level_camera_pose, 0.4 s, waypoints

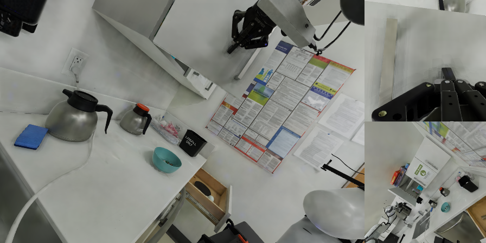R 53 -201 483, -14 60 79, -98 1 -18, 1. Camera 381, 9 15 98, 85 -53 0
R513450371486560579402501482001

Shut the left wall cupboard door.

R512455385467562572409500458000
